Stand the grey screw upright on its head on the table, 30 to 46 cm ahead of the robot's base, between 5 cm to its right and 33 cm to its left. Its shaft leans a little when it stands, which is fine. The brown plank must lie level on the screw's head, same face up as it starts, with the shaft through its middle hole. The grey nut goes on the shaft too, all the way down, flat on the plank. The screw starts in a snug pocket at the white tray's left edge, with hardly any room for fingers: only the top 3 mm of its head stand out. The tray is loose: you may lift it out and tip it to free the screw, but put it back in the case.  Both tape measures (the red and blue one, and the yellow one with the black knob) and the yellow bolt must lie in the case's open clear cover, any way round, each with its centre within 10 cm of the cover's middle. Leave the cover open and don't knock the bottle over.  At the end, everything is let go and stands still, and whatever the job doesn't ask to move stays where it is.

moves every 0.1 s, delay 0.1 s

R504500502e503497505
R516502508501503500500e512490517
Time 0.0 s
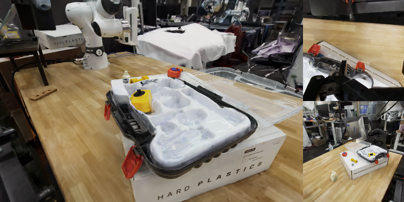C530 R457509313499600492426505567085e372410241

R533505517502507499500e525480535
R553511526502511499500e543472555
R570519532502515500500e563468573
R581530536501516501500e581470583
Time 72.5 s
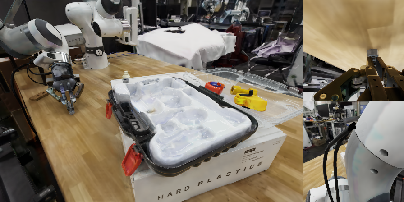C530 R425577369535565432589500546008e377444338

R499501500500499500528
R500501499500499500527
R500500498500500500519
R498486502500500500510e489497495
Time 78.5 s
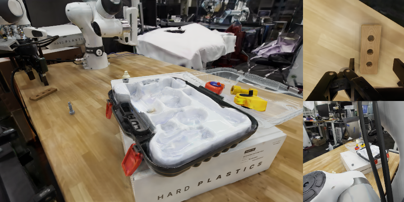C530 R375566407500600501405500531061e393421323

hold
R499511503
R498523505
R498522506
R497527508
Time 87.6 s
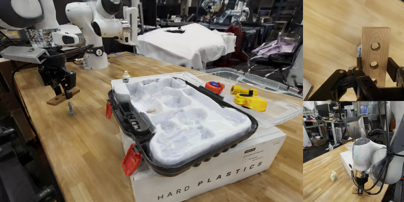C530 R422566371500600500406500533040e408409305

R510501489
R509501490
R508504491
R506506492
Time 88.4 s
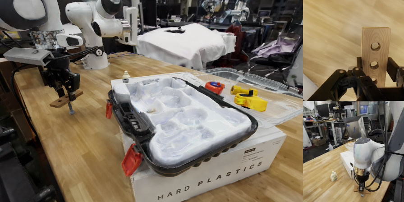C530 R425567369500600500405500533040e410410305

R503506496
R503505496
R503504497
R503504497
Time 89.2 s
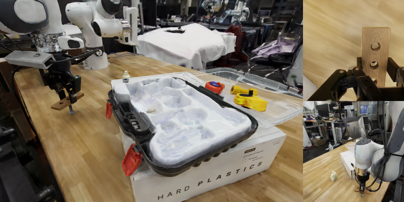C530 R426569368500600500405500532040e410410306

hold
hold
hold
hold
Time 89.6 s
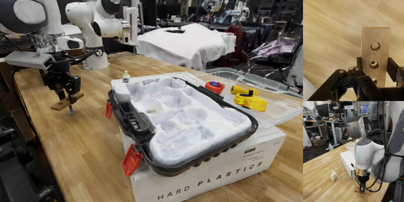C530 R426569368500600500405500532040e410410306

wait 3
R501501501
hold
R500502501
R500503501
R500504501
R500505501
R500506501
R500507501
R500508501
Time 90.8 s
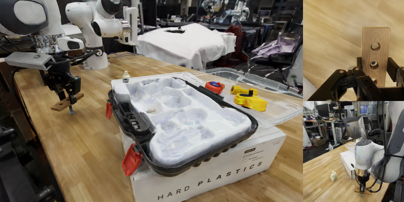C530 R426570368500600500405500532040e410411307

R500508502
R500509502
R500509502
R500509503
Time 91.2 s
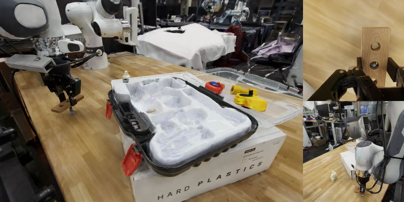C530 R426571367500600500405500532040e411411308

R500507503
R500506503
R500506503
R500506503
R500506503
R500506503
R500506502
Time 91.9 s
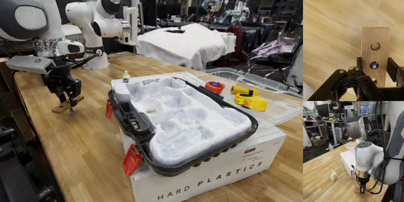C530 R426572368500600501405500532040e411412309

R500506501
R499506500
R499506499
R498506498
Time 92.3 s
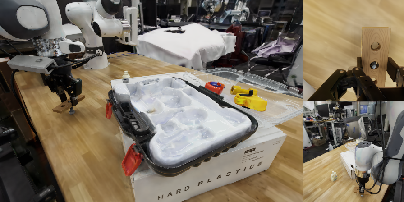C530 R426572369500600501405500532040e411412309

R498506498
R498506498
R498506497
R498506497
R499504498
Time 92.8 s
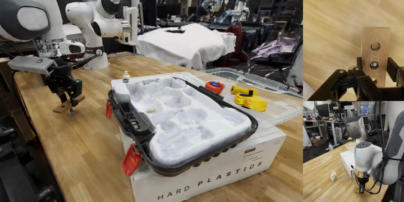C530 R426573368500600500405500532040e411413310

hold
R501496503
R501494502
R500495501
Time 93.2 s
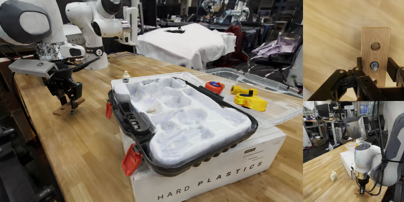C530 R426575368500600500405500532040e412414312

R500495499
R500495498
R500496498
R499497497
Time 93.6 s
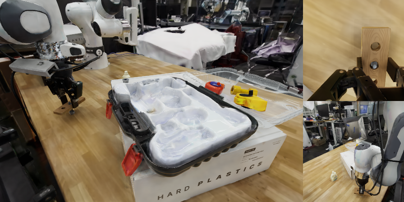C530 R426574369500600500405500532040e412413311

R499498496
R499499495
R499499496
R499499497
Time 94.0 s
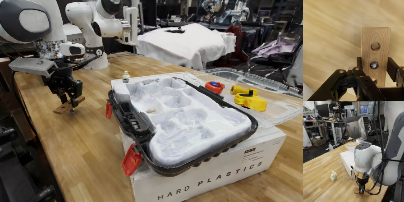C530 R426573369500600501405500532040e412413311

R500499498
hold
hold
hold
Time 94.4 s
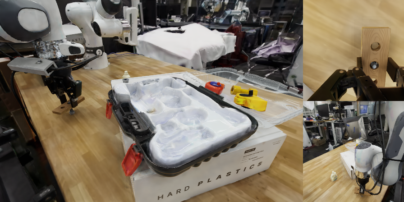C530 R426573368500600500405500532040e411413310

hold
R500506501
R499511501
R499511501
R500515502
R500516503
R500517504
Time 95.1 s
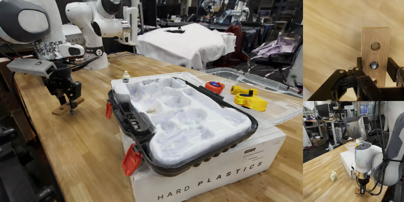C530 R426574367500600499405500532040e412413311

R500518507
R500518508
R501517509
R501516510
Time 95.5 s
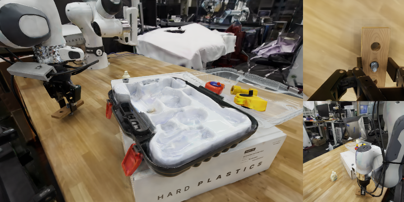C530 R425577366500600499405500532040e412415313

R501514511
R502512510
R502510510
R502509510
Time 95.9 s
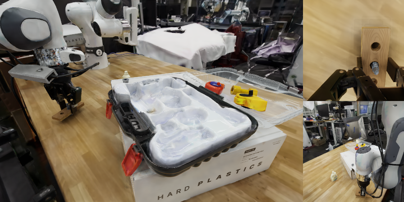C530 R425578366499600499405500532040e413416315

R502509509
R502509509
R501508507
R500506505
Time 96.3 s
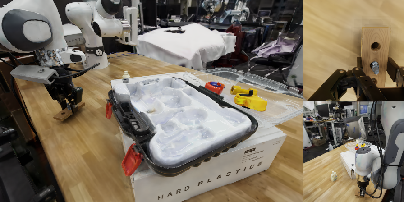C530 R425579368500600500405500532040e413416316

R500504503
R500501502
hold
hold
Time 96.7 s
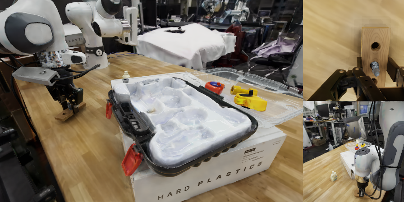C530 R425580369500600500405500532040e413418317

hold
R500501499500500500518
R500501499500500500518
R500501499500500500518
R500500500500500500513
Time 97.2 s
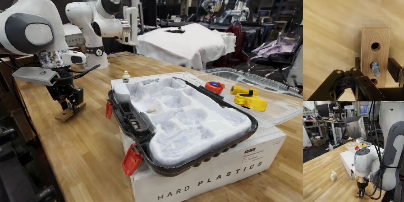C530 R425581369500600500405500532050e413418317

R500486500
R500471501
R506450501
R511432499
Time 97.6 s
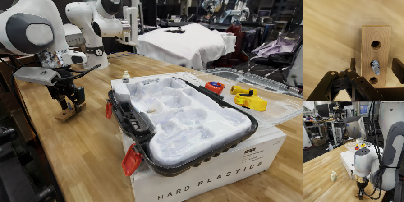C530 R426579370500600501405500532058e413417316

R528428499499500500494
R543430499499499501494
R548444497499498501491
R547457497
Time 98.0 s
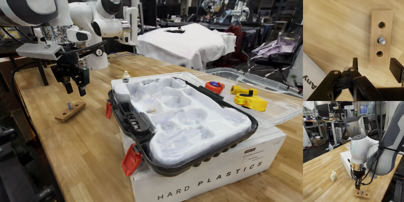C530 R435562373502600501406501533052e411409304

R542467498499498502500
R526479498499498503500
R525480500499498503500
R527479501499498503500
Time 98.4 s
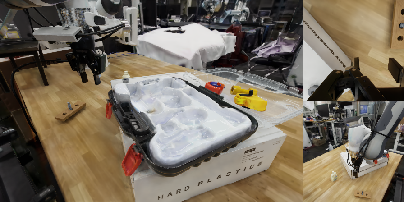C530 R449554374503600501406502534048e413407298

R533476503499498503500
R526479501499498503500
R528479502499498503500
R528480502499497503500
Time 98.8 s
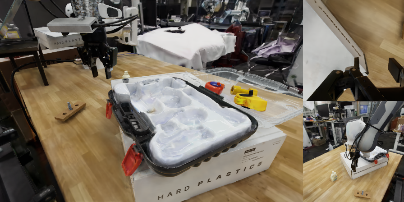C530 R459549375503600501406503534048e414407298

R530480503499497503500
R524484503500498504500
R520487503500498504500
R516490503499498504500
